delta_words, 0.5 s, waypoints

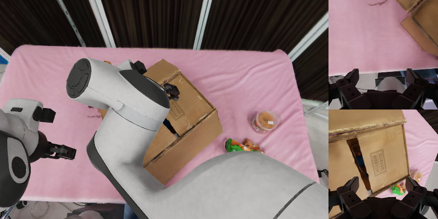R 3 579 236, 44 87 21, 80 -48 35, 85. L -292 559 83, 0 100 0, 100 0 -10, 85. Camera 855, 1 93 36, 100 -1 0

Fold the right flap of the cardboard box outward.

R left 17 down 34 away 38 ccw 12 tipright 2 L right 0
